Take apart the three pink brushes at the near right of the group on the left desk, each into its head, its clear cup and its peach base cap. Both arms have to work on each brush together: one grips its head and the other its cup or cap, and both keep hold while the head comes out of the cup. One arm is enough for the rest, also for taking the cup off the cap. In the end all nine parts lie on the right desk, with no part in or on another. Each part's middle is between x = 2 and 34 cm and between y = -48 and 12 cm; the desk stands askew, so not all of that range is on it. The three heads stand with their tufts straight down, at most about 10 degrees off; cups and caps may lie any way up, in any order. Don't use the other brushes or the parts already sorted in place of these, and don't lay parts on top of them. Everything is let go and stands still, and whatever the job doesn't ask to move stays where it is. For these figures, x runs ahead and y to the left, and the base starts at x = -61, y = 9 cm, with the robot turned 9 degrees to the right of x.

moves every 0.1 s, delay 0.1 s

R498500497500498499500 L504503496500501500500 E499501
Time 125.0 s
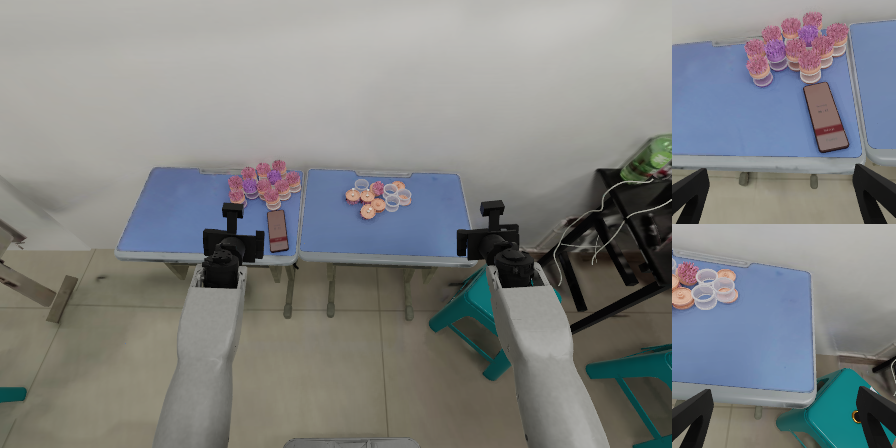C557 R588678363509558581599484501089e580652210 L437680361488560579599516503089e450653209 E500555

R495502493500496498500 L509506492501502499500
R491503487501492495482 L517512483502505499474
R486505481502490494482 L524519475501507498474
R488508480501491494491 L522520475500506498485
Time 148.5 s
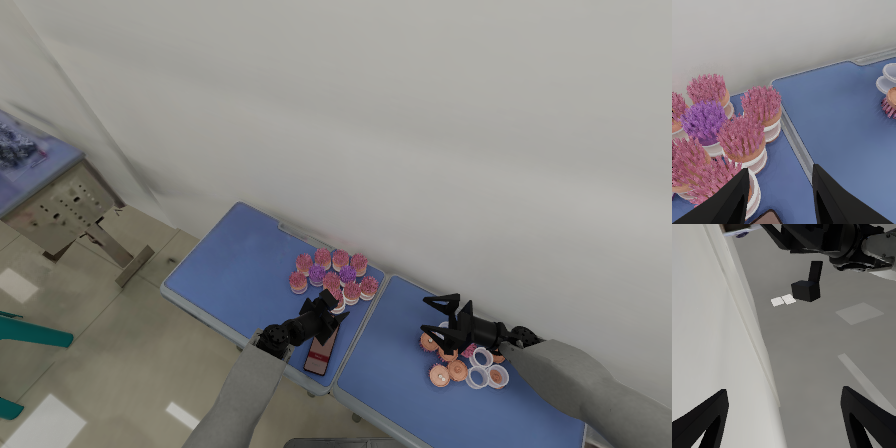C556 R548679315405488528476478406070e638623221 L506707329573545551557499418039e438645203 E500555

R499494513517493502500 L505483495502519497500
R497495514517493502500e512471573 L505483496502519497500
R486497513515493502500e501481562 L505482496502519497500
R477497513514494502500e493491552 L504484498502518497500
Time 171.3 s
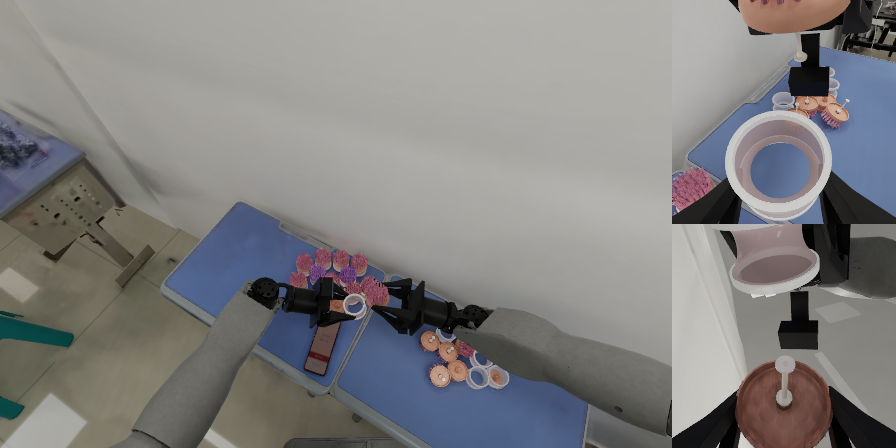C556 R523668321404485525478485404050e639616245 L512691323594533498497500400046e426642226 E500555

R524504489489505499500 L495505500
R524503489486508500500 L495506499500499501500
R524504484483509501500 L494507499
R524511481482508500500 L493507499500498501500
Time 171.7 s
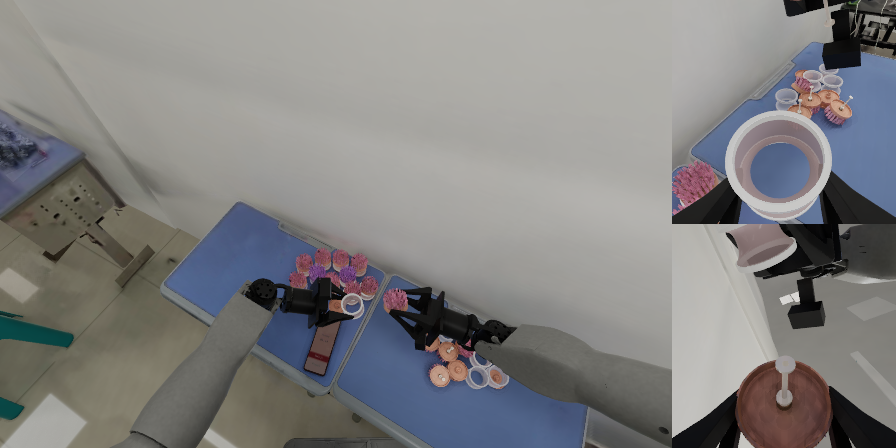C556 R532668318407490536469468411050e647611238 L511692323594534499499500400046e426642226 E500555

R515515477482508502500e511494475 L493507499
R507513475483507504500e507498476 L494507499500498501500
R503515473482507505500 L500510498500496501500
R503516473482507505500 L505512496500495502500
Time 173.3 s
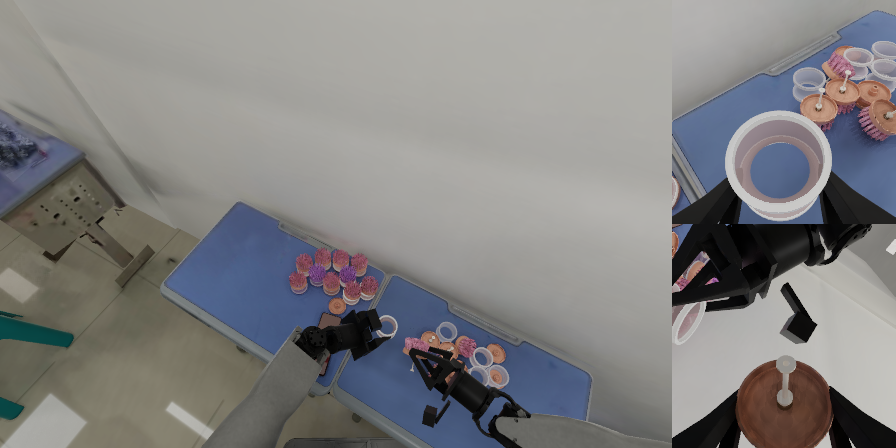C556 R542681297426508566461414466050e653607218 L535712315584546528531501405046e443647210 E500555

R503508487491506505500 L522523496499495502500
R504508485490507506500 L521528497499494503500
R503510481489507507500 L522528498499495501500
R503511479489508508500 L521530501499496500500
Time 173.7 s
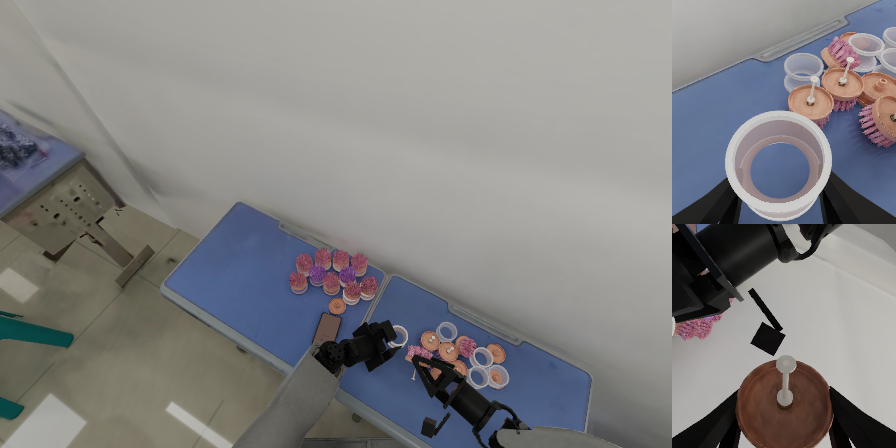C556 R543684293431512571465409480050e653607215 L542722312581549533538500407046e451648208 E500555

R503508485491507506500 L512525504
R501509484490507507500 L507522506
R502509483488509509500 L504523506
R502511484487509511500 L501522505
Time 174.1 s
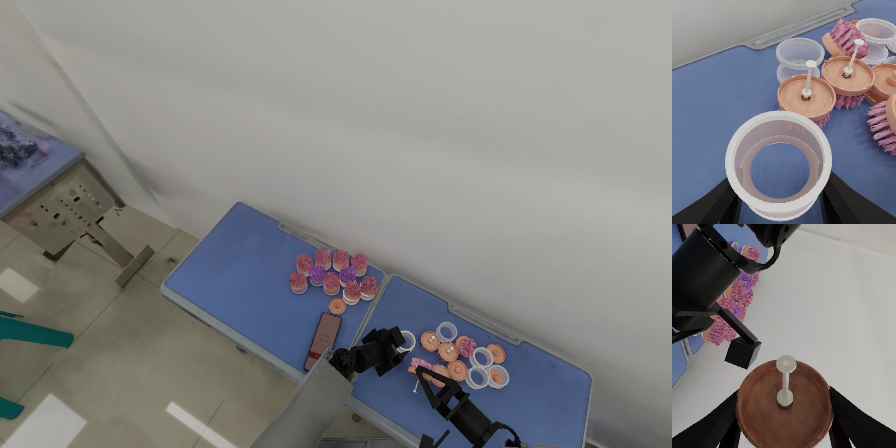C556 R545687288438515577473404497050e653608210 L547732312580549535540499408046e459648212 E500555

R499513482486508513500 L501515503
R498513488487507514500 L502507502500499500519
R498512492487507514500 L502503503501499500519
R498513494487507513500 L502501501500500500513
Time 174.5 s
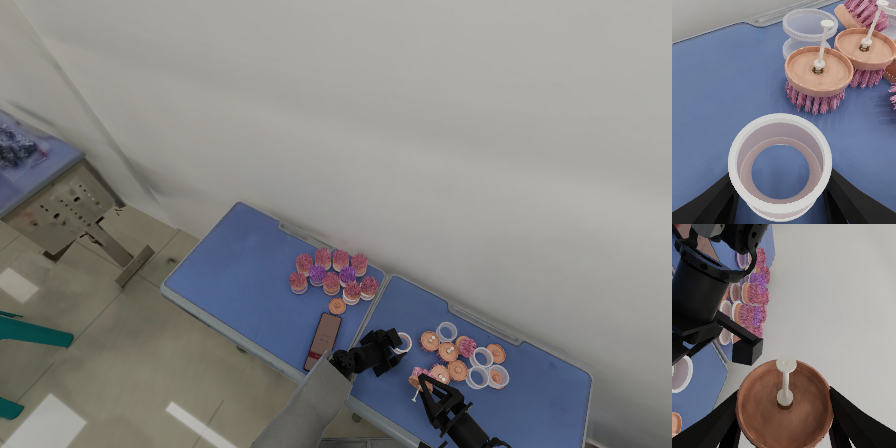C556 R545691284443519580492402518050e651610205 L546738313580549535541499409056e461648215 E500555

R498513493487506513500
R498513493488506514500 L499498502
R498513493488507514500e490508484 L499497501
R498513493488508514500e489509483 L494492498
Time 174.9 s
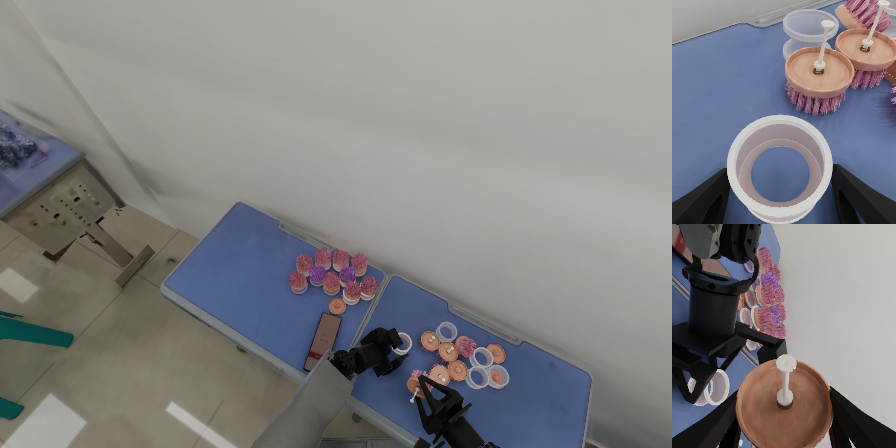C556 R545695283447523582513407534050e648612202 L547738313580549535541499409063e461648215 E500555

R497514490487508515500 L491486496
R496514489488507515500 L482479496500498501500
R499513493489507514500 L476477494499495502500
R500508496493505508500 L482484494499496502500
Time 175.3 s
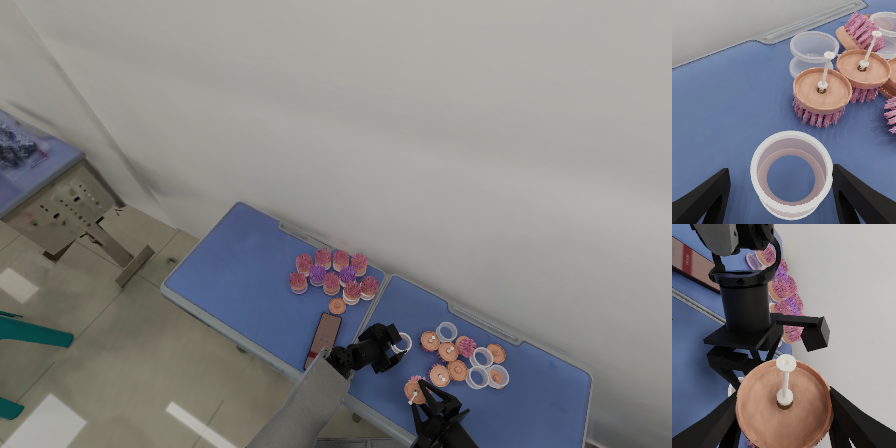C556 R544700281450526583535419547050e645615197 L543730314579549537542500409063e457648211 E500555

R499507496494505508500 L481486497499494502464
R499509495492506510500e491505486 L475484501498491503464
R498509495493505509500e491505486 L478481504499491502477
R497510492492505509500 L473491501498490503500
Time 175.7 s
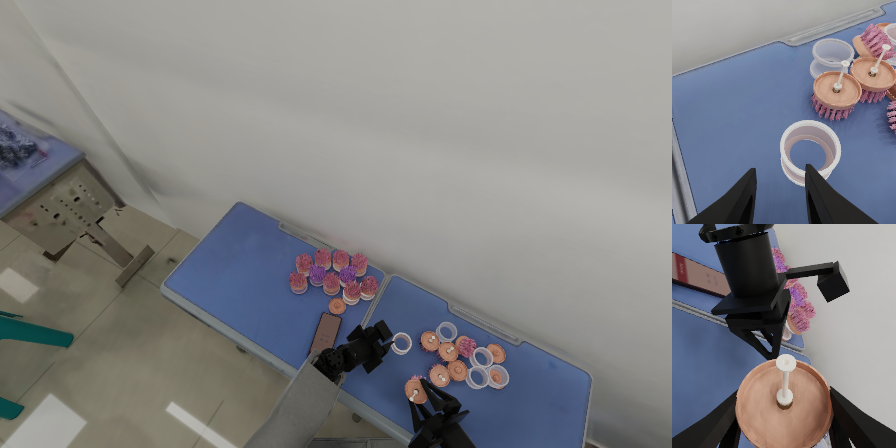C556 R545702282454527584549429550050e642617195 L535722315573552544551501414027e452647203 E500555

R497511491491505511500 L467498503497488504500
R499509494493505510500 L469498502497489503500
R499508496494505509500 L469500503497489503500
R499509495492506510500 L466500506497487503500
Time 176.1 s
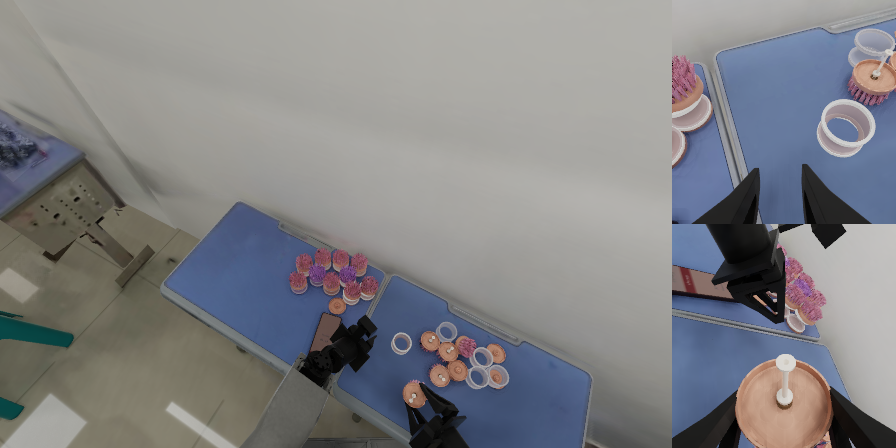C556 R544705280455530584562442553050e640618192 L523721317563557553564501423026e450646196 E500555

R498509494492506510500 L467501505497487503500
R498511494493506510500 L468502505496488502500
R498513495493506510500 L469502506496487502500
R498513496493505509500 L472501507496488502500
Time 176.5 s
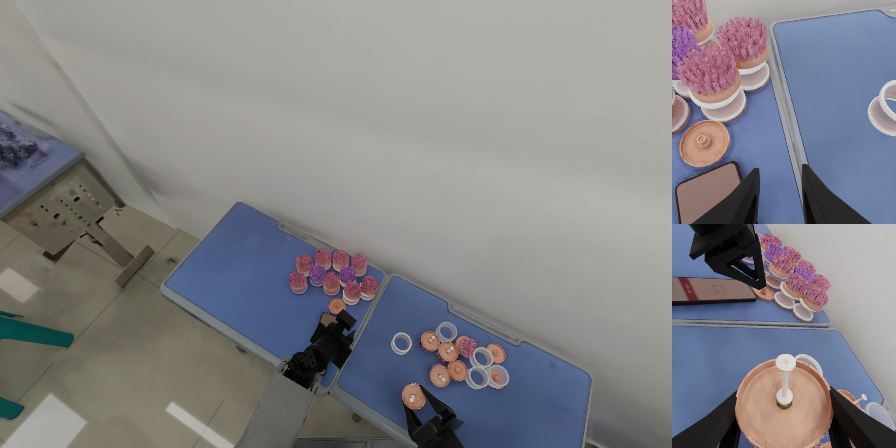C556 R544708279458532585573457553050e637620190 L508721320550562560576501435026e450646192 E500555

R497517499492506512500 L473504511496488502500
R498523501491507514500e482512492 L473508516496488502500
R498518501494505509500e485510493 L483506513498491501500
R496521499494505510500 L494509512499495500500
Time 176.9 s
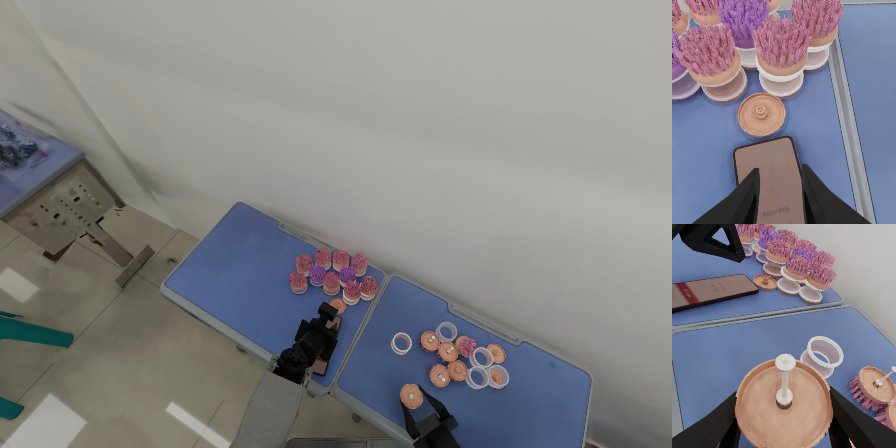C556 R544715280460535585583475550050e633624188 L497723324538567564586501449026e453646191 E500555

R494528500492506514500 L499510517499496500500
R497534502492506512500 L501510518
R496527503495504509500 L503505515
R497519506497503506500 L503503510
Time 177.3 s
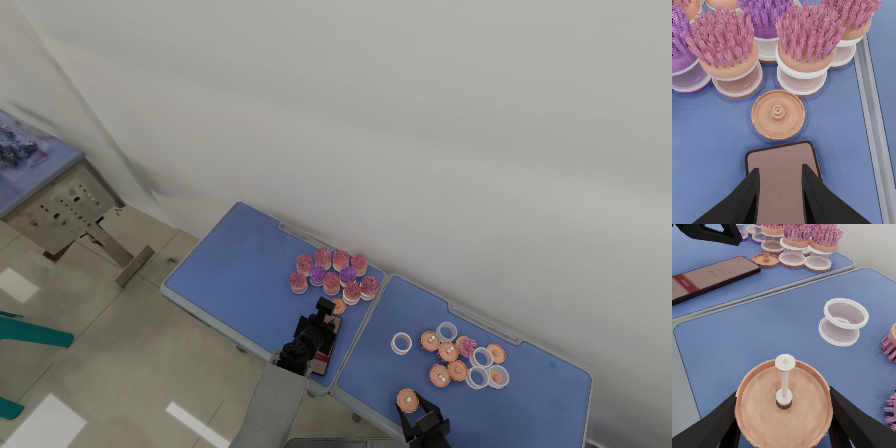C556 R543726279460537584589494545050e626628187 L496727329535568565588500453026e456647196 E500555

R499516505498502503500 L503503505
R499514501 L502502503
R499512499499501501500 L501501503
R499510499 L501501503
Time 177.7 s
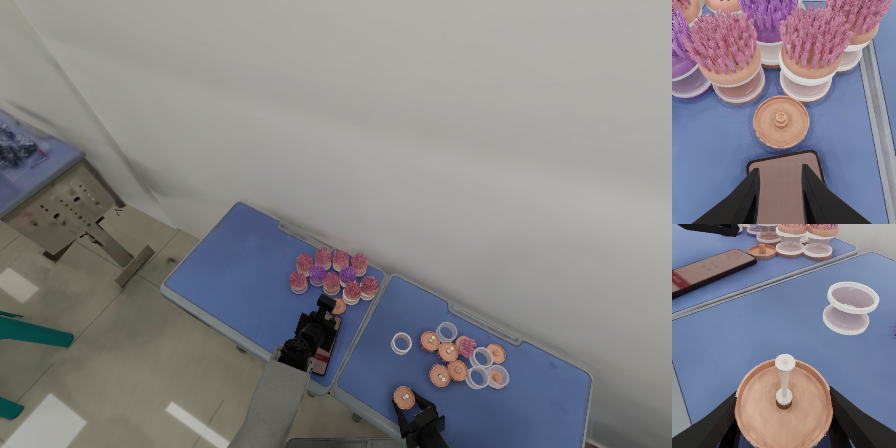C556 R542731281460538584590499543050e622631188 L496728330534568565588500453026e457647198 E500555

R498509500 L501500503
R498508500 L501500502
R499508499 L501499502
R498507498 L501499502
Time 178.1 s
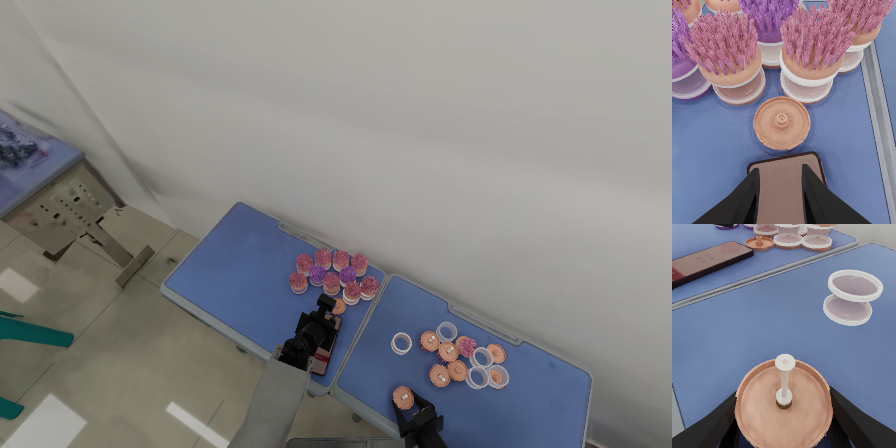C556 R542734281461538584590499543050e619632189 L496729331534568565588500453026e457647198 E500555

R498505498500500501518 L501500502
R498503498500499501518 L501500502
R498502497500499501512 L501499502
R499502497 L501499501
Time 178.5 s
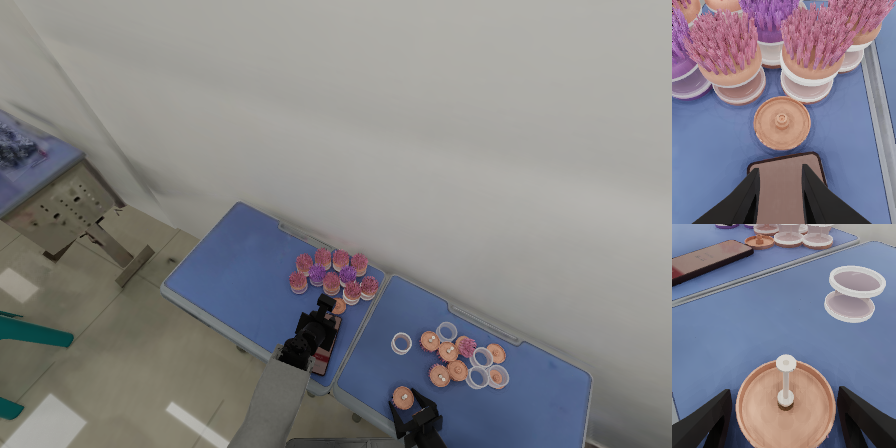C556 R542736281460537584590500543066e618633189 L496729331534568565588500453026e457647198 E500555

R499502497 L501499501
R498502497
R498502497
R498502497
R499501498
R499501498
R499501498
R499501498
R499501498
R499501498
R499501498
hold
R499501499
hold
R500498497 L501502503
R501495495 L503504506
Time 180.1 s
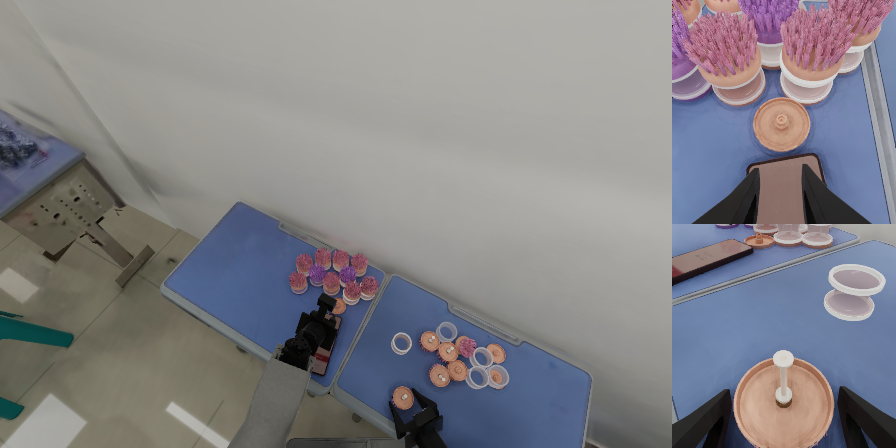C556 R543736281460537584590500543066e619633189 L497729331534568565588500453026e457647199 E500555

R504488492 L506508512
R507482490 L509510517
R510475493498497498500 L510511520
R511469499498495498500 L510509521
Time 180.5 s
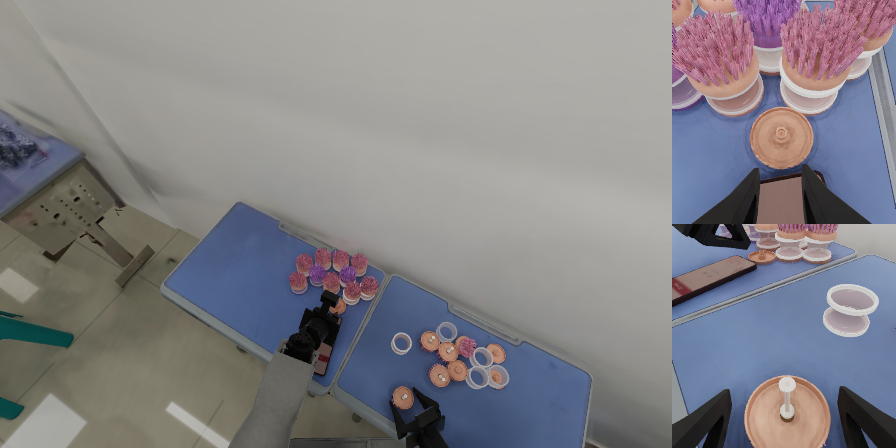C556 R542730280459536584590501544066e623630189 L499732335534568565588500453026e459648204 E500555

R509474505500496499500 L507506514
R510478515500495499500 L505506510
R508477523499493498500 L504507508
R507472529500493499500 L504509506
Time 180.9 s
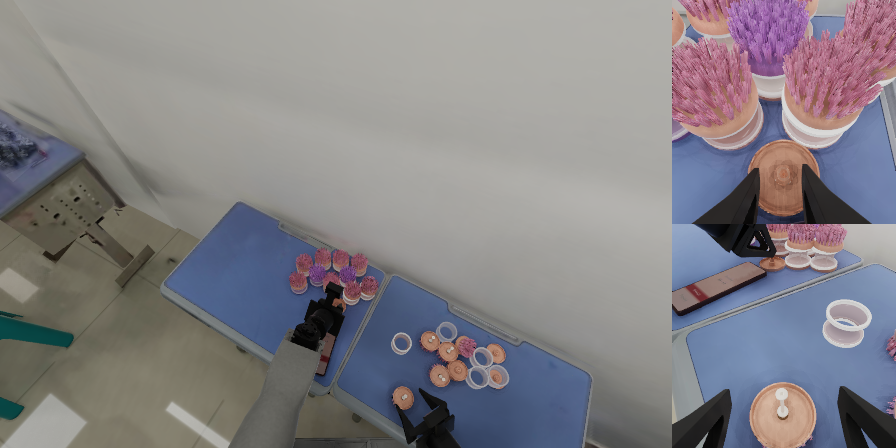C556 R544721279453539579586502551066e632625189 L501734341534567566589500454026e462648211 E500555

R513479537501493498500 L504505506
R513487540500491498500 L503502507
R511490540499491498500 L502503506
R512492545500492497500e505501523 L501503503500500500480
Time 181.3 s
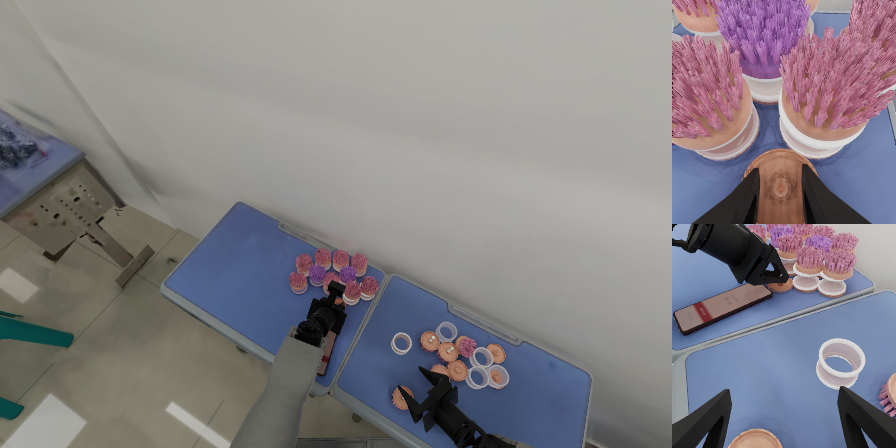C556 R545714290443541572579503561066e638622197 L503736344535567565589499454026e463648214 E500555

R513496546501491497500e501503523 L500503501500501500480e494500504
R512499544500491498500 L500502500500501500491e493500503
R507499530500495499500 L499502500
R507497533501495498500 L494502501
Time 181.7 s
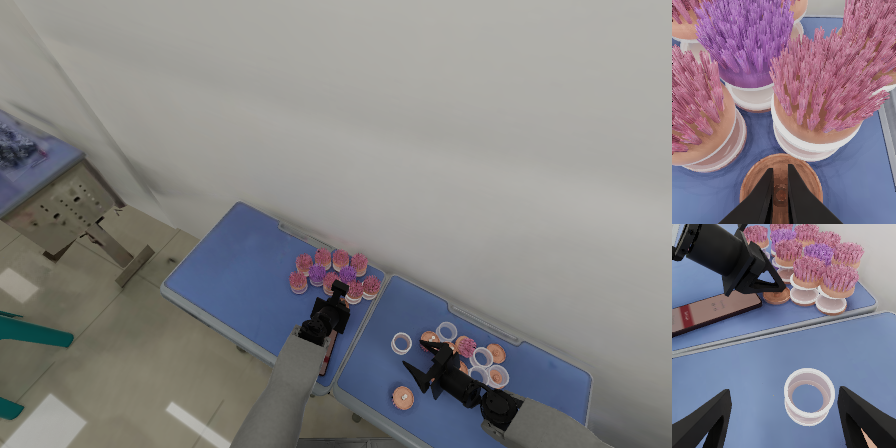C556 R548713305435543563570501571066e639622206 L505736344536567565588499453009e463648215 E500555

R507498536500492498500 L495502500
R509501541499491498500 L497502499
R509497535500495498500 L497502499
R503501533501495499500 L497502499
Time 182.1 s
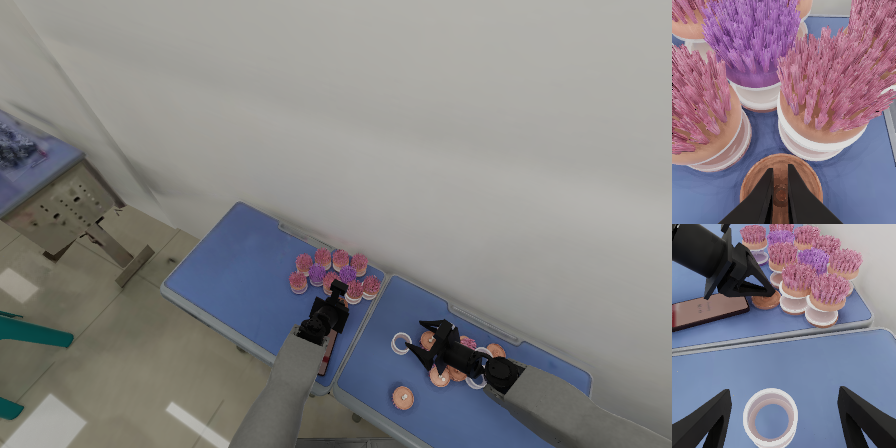C556 R551713317430544556562500578066e638623215 L505736344536567565588499453009e463648216 E500555

R499507532500493499500 L497501499
R499514533499493498500 L498501499
R493516532500494499500
R491517536501496499500
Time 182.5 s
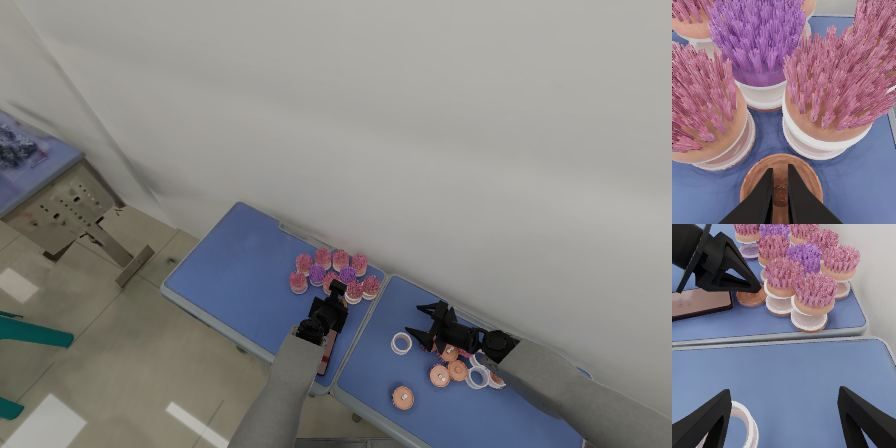C556 R551718328425546548555501584066e633626225 L504736344535567565588500453009e462648216 E500555

R489516527
R484516519500498500500e472515517 L500499500
R482516517 L500497500
R485517513 L498491497
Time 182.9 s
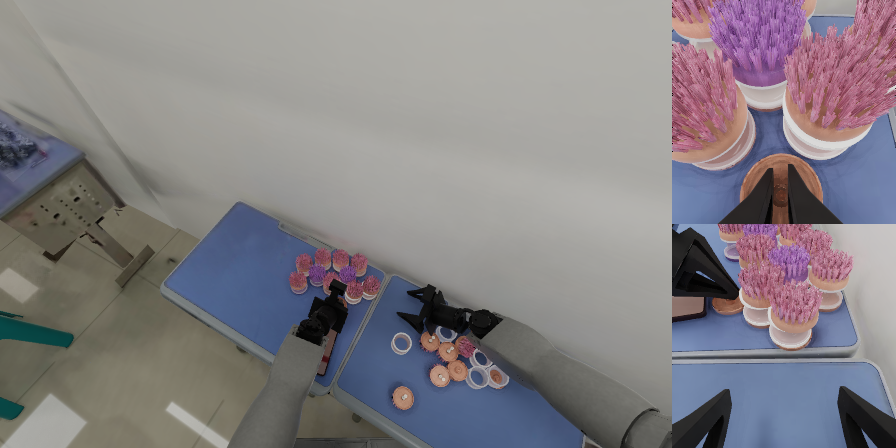C556 R547723338424546545551500586066e623631234 L504736345535567565588500453009e462648215 E500555

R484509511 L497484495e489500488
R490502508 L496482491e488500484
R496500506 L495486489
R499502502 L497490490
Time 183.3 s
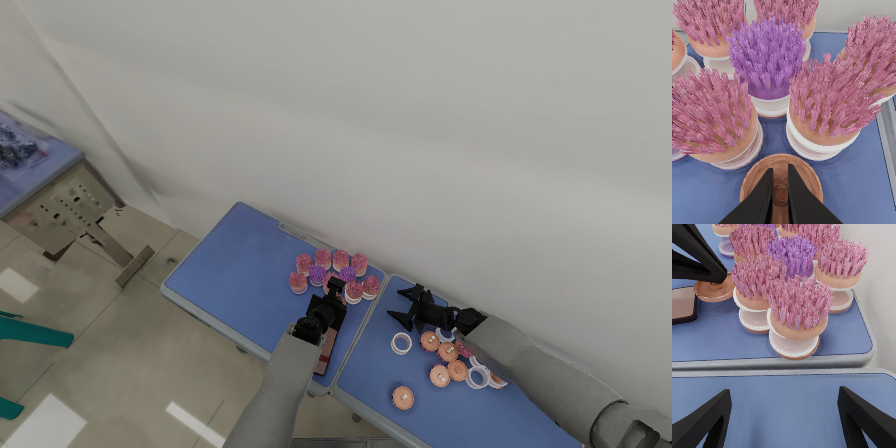C556 R542727341424546546552501586066e616635237 L503730344535567566588500453009e459648212 E500555

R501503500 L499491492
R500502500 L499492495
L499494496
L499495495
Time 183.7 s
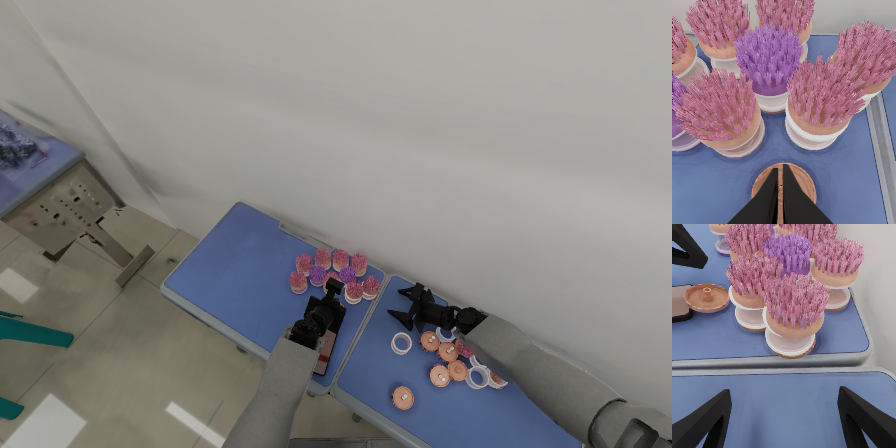C556 R542728341424546546552501585066e616635237 L502726341535567566588500453003e457648208 E500555

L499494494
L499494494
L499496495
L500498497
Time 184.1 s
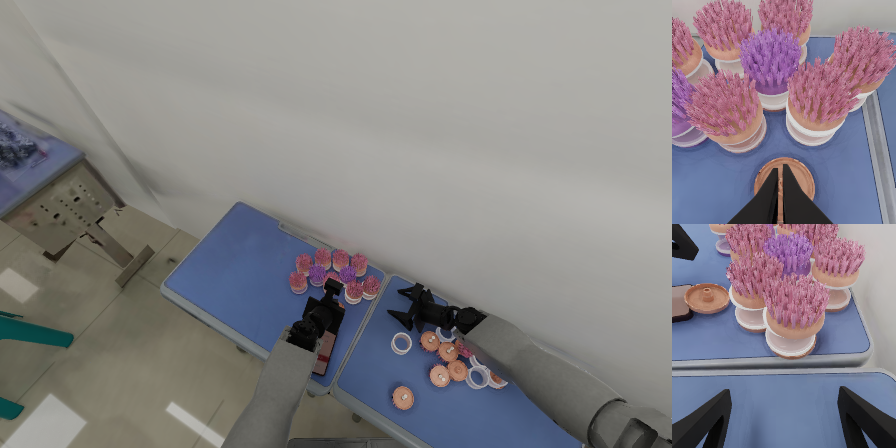C556 R542728341424546546552500586066e616635238 L501724340535567566588500453003e456648206 E500555

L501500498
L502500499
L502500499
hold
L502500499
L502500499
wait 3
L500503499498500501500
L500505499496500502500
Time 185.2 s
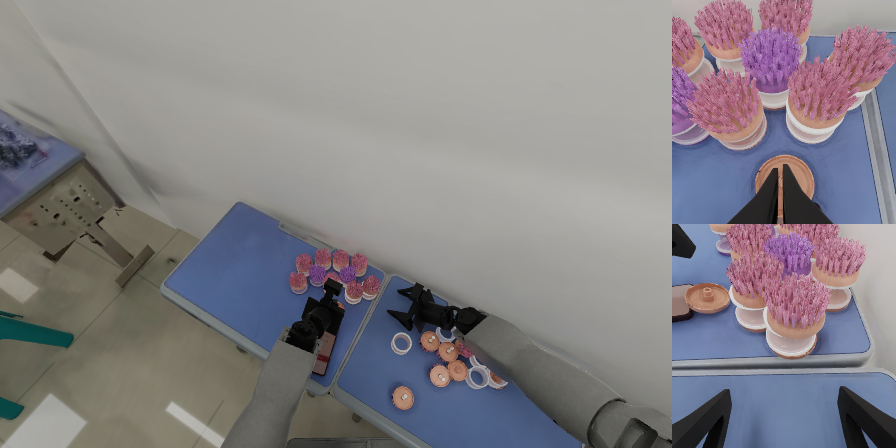C556 R542728341424546546552500586066e616635238 L500724339535567565588500453003e456648206 E500555

L500509501493500504522
L501512502491500505522
L502507505494500504513
L503503508497500502500
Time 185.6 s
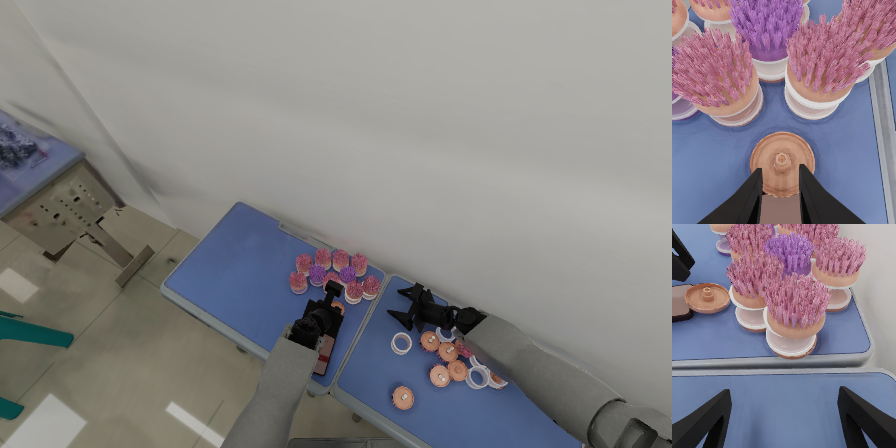C556 R542728341424546546552500586066e616635238 L500729337531576557588499453023e457648208 E500555

L502505505497500502500
L501508503496500502500
L502506504497500502500
L503505506
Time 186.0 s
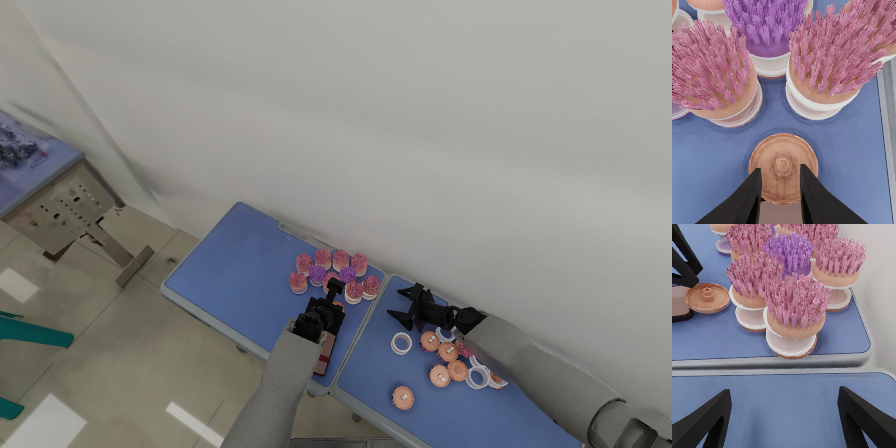C556 R542728341424546546552500586066e616635238 L500731338529579553589499454024e458648211 E500555

L503505507
L502503505
L501501504
L501499503
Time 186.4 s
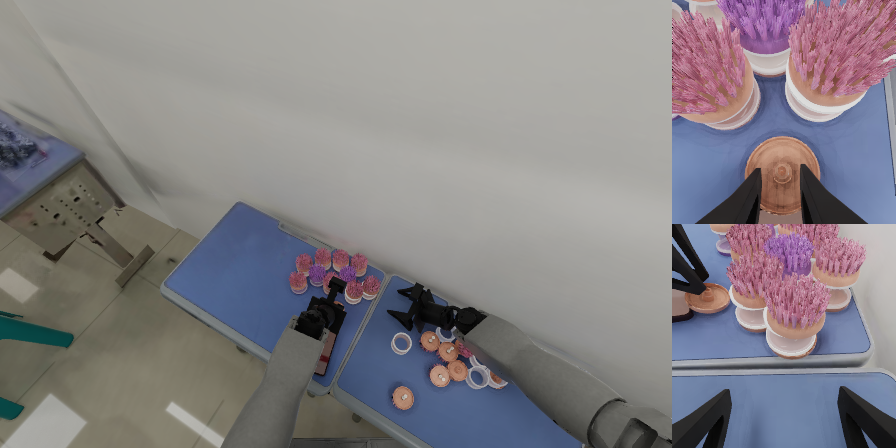C556 R542728341424546546552500586066e616635238 L501733339528581552589499454024e459648213 E500555

L501499503
L501499503
L501499503
L501499503
L501499502
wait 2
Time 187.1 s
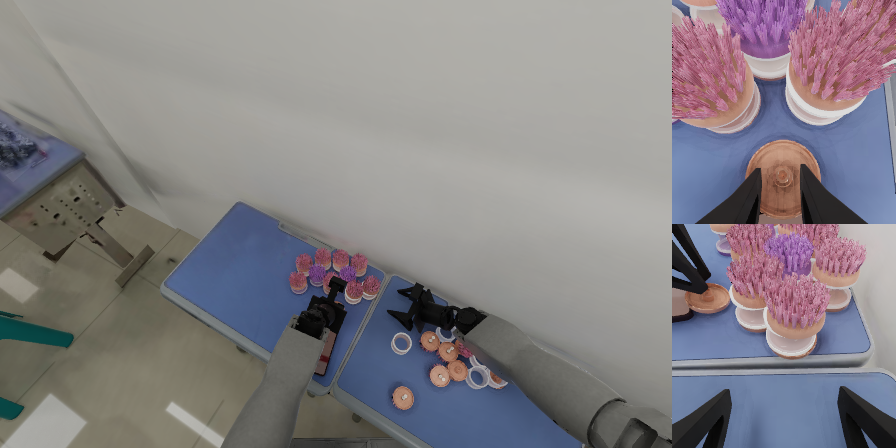C556 R542728341424546546552500586066e616635238 L501733340528580553588499453024e459648214 E500555

hold
L500501501
L501502502
L502504503
L502505504
L502503503
L501504503
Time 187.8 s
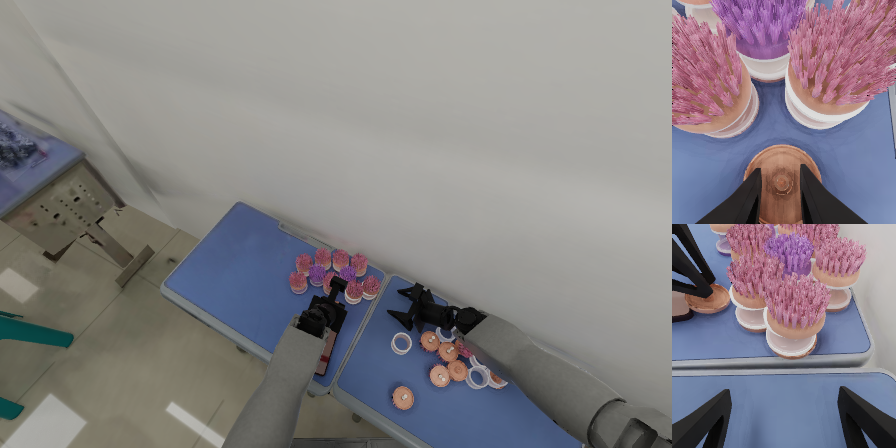C556 R542728341424546546552500586066e616635238 L501735340528580552588499453024e460648215 E500555

L502505503
L501505502
L501502502
L501501501500500500483
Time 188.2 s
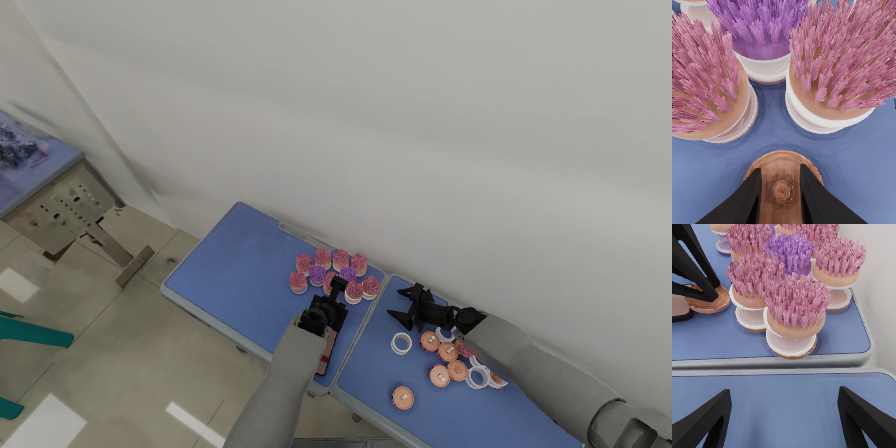C556 R542728341424546546552500586066e616635238 L502736341528580553588499453024e461648217 E500555

L501501501500500500483
L500501500500500500492
hold
hold
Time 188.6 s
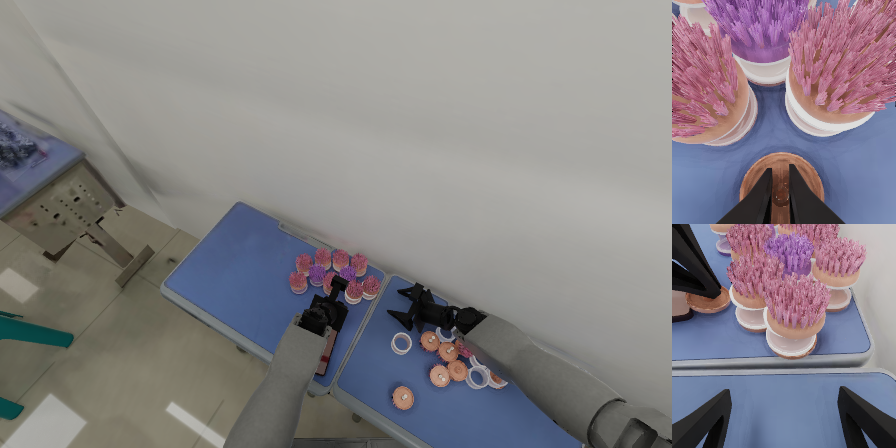C556 R542728341424546546552500586066e616635238 L502736342528580553588499453010e461648217 E500555

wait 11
L500498500
L500497499
L499492498501500500500
L499487498502500499500
L497482494506500497500
L495481490509500495500
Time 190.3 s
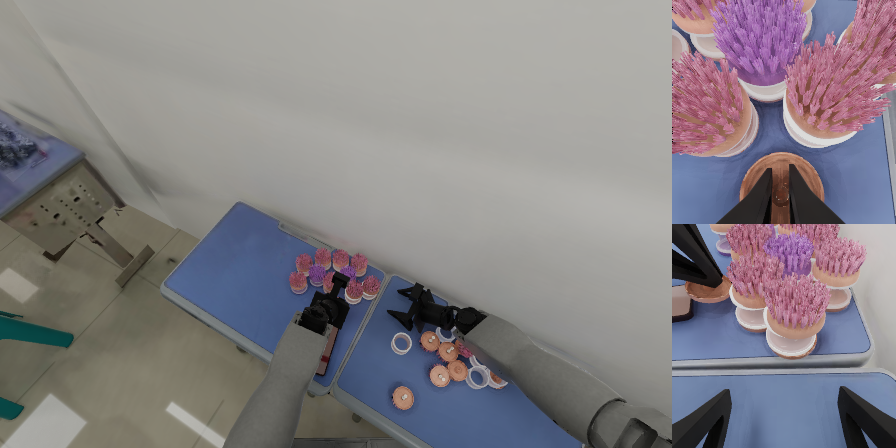C556 R542728341424546546552500586066e616635238 L503731343530578556588500453010e460648215 E500555

L493483488509500495500
L493487488508500495500
L496492493505500497500
L498495497
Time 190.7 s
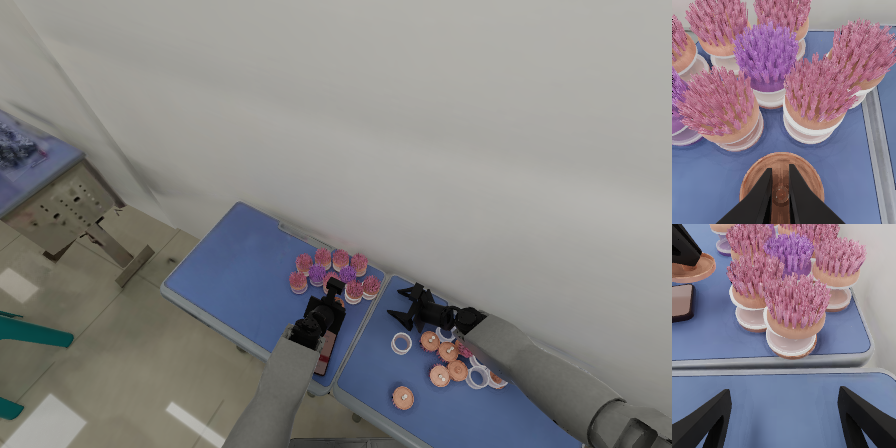C556 R542728341424546546552500586066e616635238 L501725340534568565588501453010e457648207 E500555

L499499498
L499498500
hold
hold
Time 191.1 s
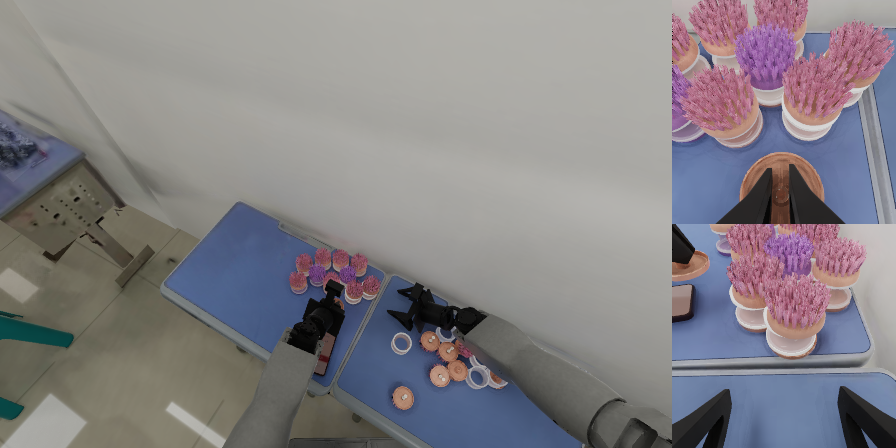C556 R542728341424546546552500586066e616635238 L501724339534568565588500453010e456648205 E500555

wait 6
R498501501 L505499496500502499500
R497502502 L510498491500504499500
R493504506 L517497482500509500500
R490504508 L524500472500512501500
R490502507 L518502475500510501500
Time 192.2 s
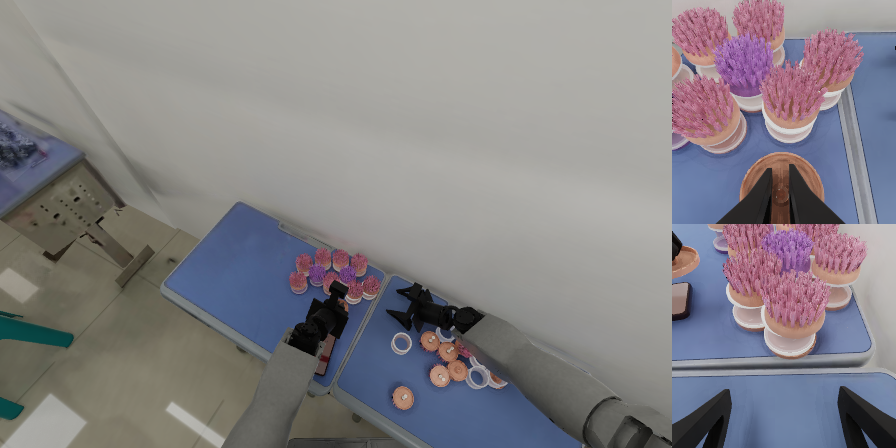C556 R541729342424547546552500585066e614635239 L506722335540567562584499446010e454648204 E500555

R490502507 L516503475500510500500
R491505508 L519502474500512500500
R491506509 L522502471501513501500
R488505509 L523503469500513501500
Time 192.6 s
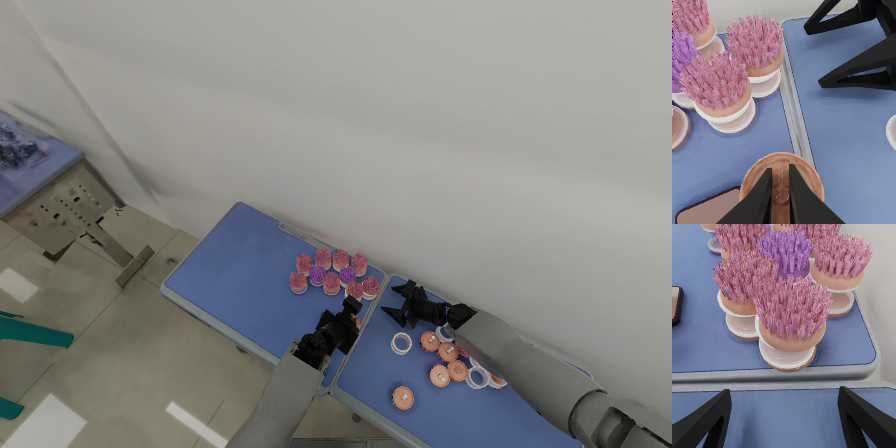C556 R538731345424547546552500585066e610636242 L514722325549567555575500434010e450647201 E500555

R487504509500501500500 L523503468500514500500
R487505509 L522503470500514500500
R487505508 L521504473501513501500
R487506508 L522505474501513501500
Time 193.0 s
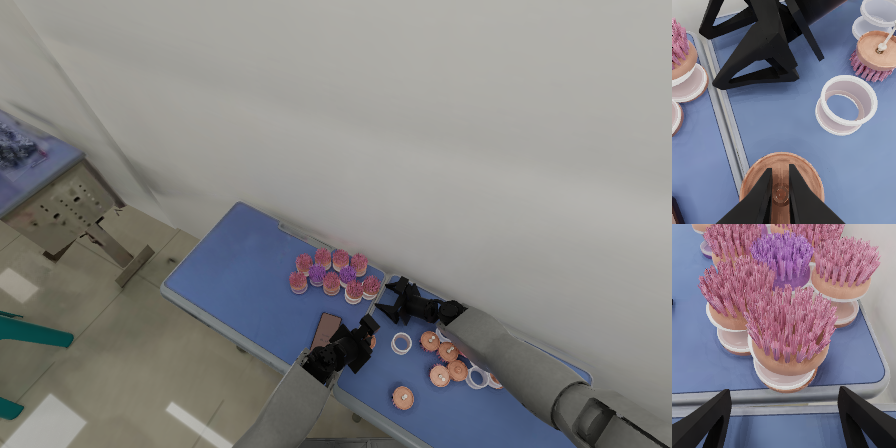C556 R534733348425547546552501585066e604638245 L524724313559567544561499421010e446646199 E500555

R488504508 L523505475500512500500
R492502505 L514503486500507500500
R494501504 L510504493501505500500
R495503504 L510506495501505500500
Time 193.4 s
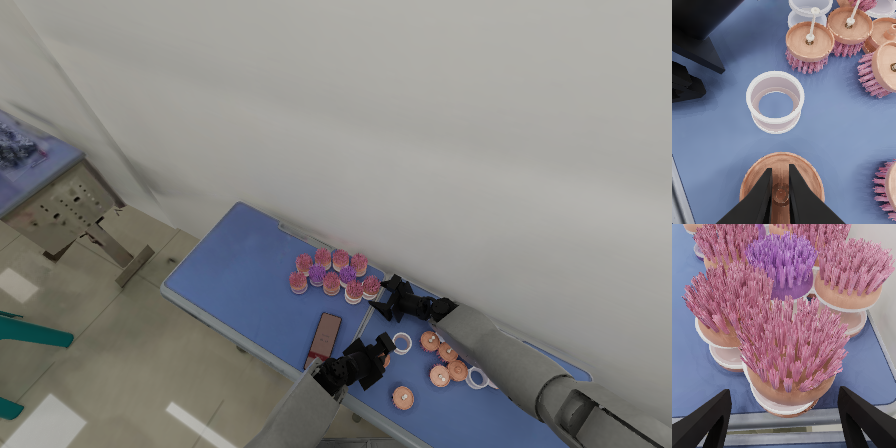C556 R529734350425547546553501585066e600638247 L532725304565567536549498413010e444646199 E500555

R496504503 L512507493501505501500
R495502503 L512506493500504500500
R494501502 L509504495500503500500
R495500502 L508503497
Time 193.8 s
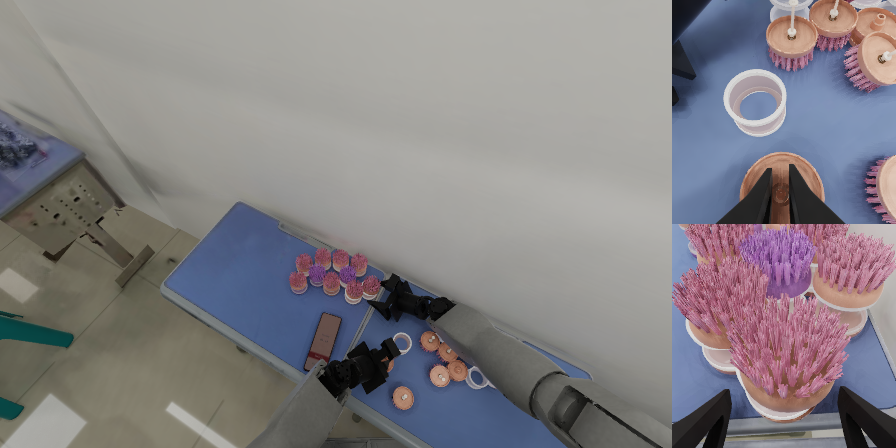C556 R529736351425547547553500585066e598638249 L535728301566568532545499410010e444646201 E500555

R498501502 L508502498501502500500
R498501501 L508504498
R498501501 L508504498501502500500
R497501502 L508504499
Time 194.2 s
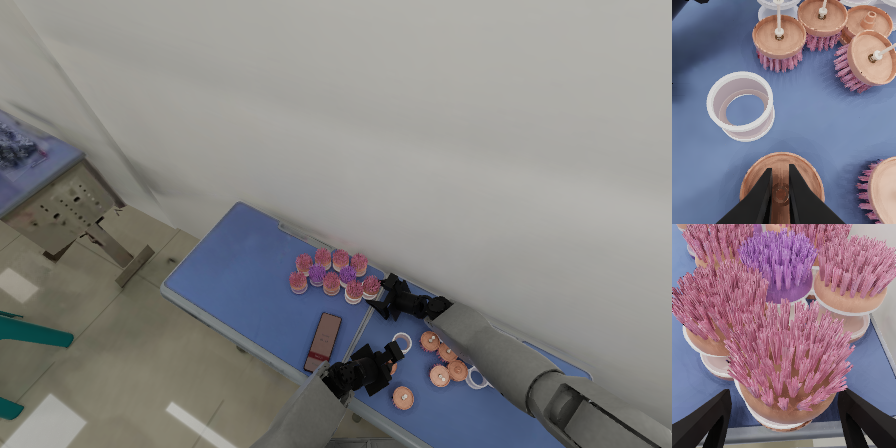C556 R528736352425547547553500585066e596639249 L537729300567568531543499409010e445646201 E500555

R498501501 L507502500
L504501501
L503500501
hold
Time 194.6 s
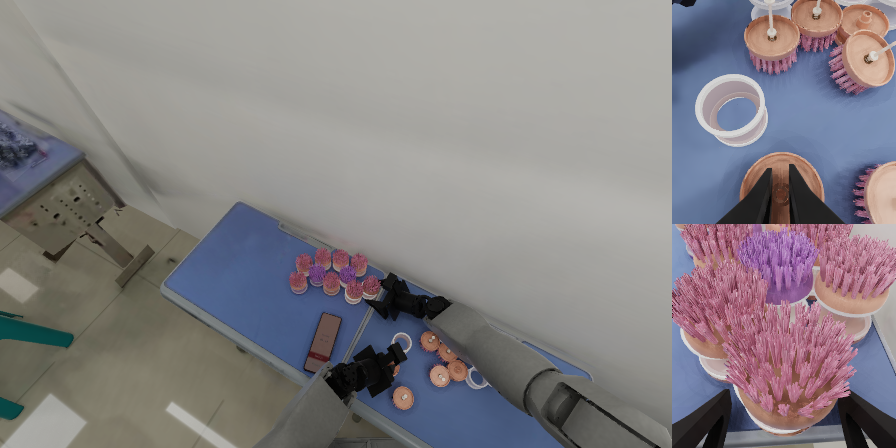C556 R527736352425547547553500585066e596639250 L539730299567568530542499409010e446647202 E500555

L502500501
L502500501
hold
hold
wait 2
